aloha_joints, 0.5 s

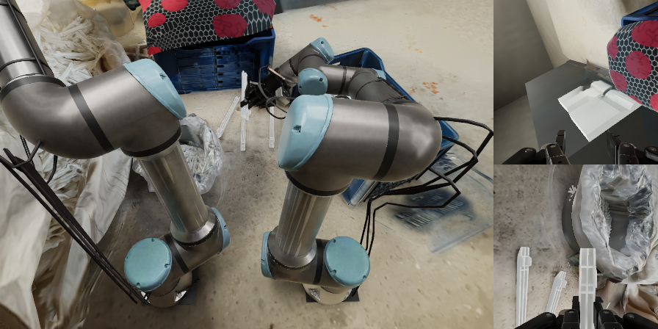R joints 81 -80 108 -109 -46 -13, 531 -3 191, 0 71 -71, 0 71 71, 17. L joints -57 -107 -61 -63 18 -11, 746 258 653, 67 -70 -24, 20 48 -85, 49. Camera -172 16 934, 53 -2 -85, -2 -100 1
[-1.002, -1.870, -1.063, -1.108, 0.310, -0.192, 0.56, 1.412, -1.396, 1.893, -1.906, -0.801, -0.220, 0.19]

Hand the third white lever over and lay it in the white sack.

[-1.175, -1.869, -1.337, -1.249, 0.545, 0.031, 0.57, 1.412, -1.396, 1.893, -1.906, -0.801, -0.220, 0.01]
